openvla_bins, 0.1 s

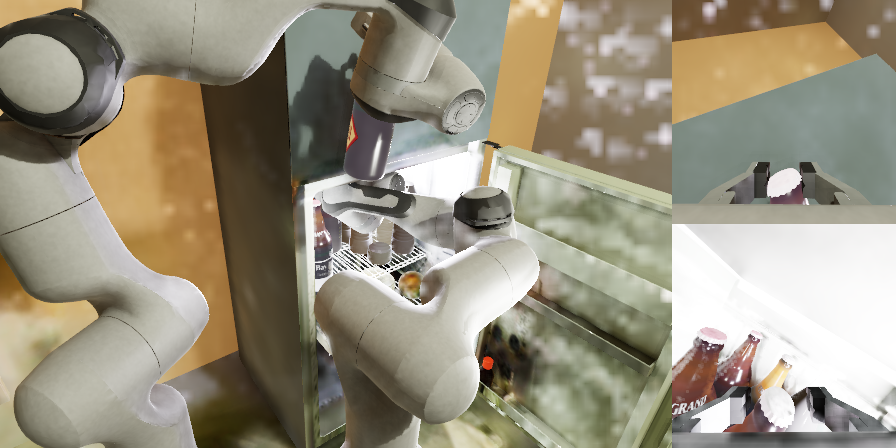R -24 -157 1298, -63 -24 74, 61 -74 28, 48. L 100 -339 785, -25 -67 70, 81 24 53, 26. Camera 745, 0 -88 -47

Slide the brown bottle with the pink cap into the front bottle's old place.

128 128 128 128 128 128 10 128 128 128 128 128 128 0
